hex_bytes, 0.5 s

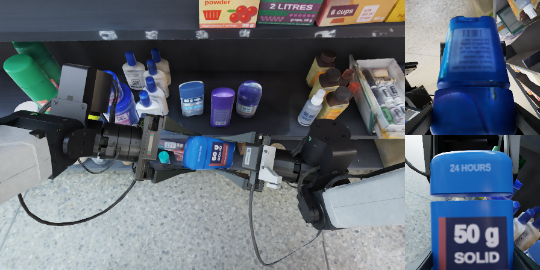R 33 421 222, -97 9 23, 16 -53 83, 56. L -20 377 203, 92 38 6, 17 -54 83, 57. Camera 554, 0 85 53, 100 0 0

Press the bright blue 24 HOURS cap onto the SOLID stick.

84F7F480D7C88217C4DB27FD7EE80E7DC7F47A1D77
